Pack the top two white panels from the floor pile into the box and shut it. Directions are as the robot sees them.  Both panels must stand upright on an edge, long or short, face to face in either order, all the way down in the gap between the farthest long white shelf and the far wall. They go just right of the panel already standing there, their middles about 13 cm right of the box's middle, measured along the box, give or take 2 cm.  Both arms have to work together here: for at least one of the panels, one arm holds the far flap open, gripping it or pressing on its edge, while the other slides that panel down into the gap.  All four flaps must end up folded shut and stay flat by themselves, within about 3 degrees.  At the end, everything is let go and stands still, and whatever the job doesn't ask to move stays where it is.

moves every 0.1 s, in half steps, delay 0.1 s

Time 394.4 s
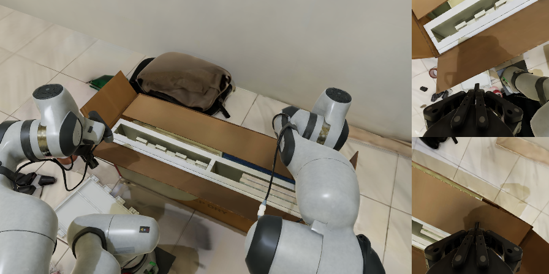C555 R588732386496600502600504502000e547629279 L408719374500600498564499423001e429653257

R501510464496504493500 L500524540506492498500
R501510464494504494500 L507492563504492499500
R501510464494504494500 L506474565504492499500
R501510464494504494500 L514454577499494498500
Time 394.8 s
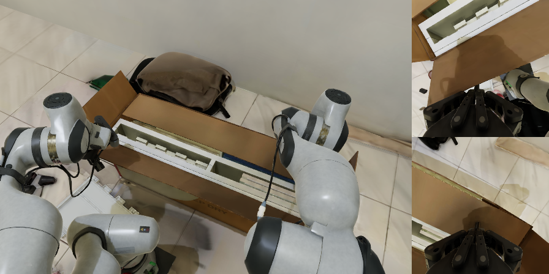C555 R588732386497600503600503502000e547629278 L410726377499600501564502423001e429652258

R501510464494504494500 L518436584499494496500
R501510464494504494500 L521428586498492494500
R501510464494504494500 L528430596498492494500
R501510464494504494500 L534436602498492492500
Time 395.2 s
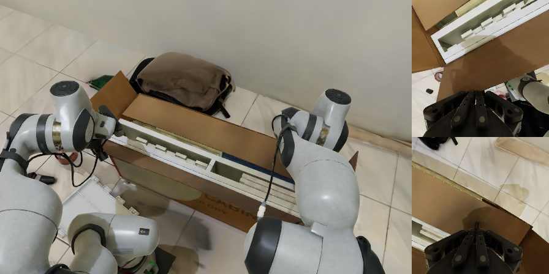C555 R588732386497600503600503502000e547629278 L412720385497600502564504423001e426647264

R501510464494504494500 L536446600496492493500
R501510464494504494500 L542458606495492491500
R501510464494504494500 L548470613497492490500
R501510464494504494500 L547478609497494490500
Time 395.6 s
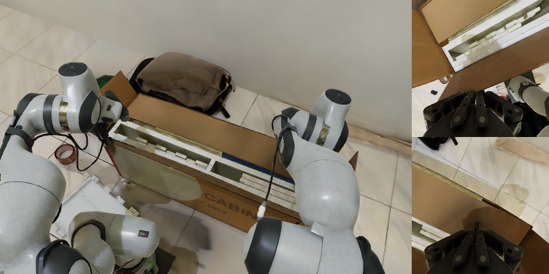C555 R588732386497600503600503502000e547629278 L417714395496600502564504423001e425640274

R501510464494504494500 L553494607498494492500
R501510464494504494500 L558504603498492492500
R501510464494504494500 L557512595497492490500
R501510464494504494500 L559532588495492491500
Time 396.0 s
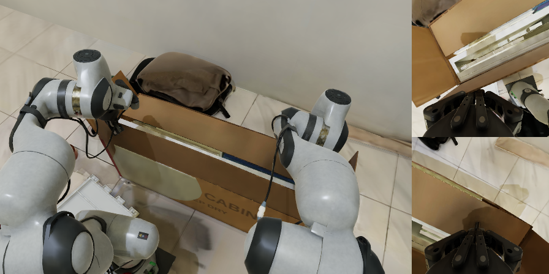C555 R588732386497600503600503502000e547629278 L424714407496600502563504423001e426635285

R501510464494504494500 L557540589497492490500
R501510464494504494500 L553540582498492492500
R501510464492504494500 L549546575499492492500
R501510464492504494500 L542546566499492492500
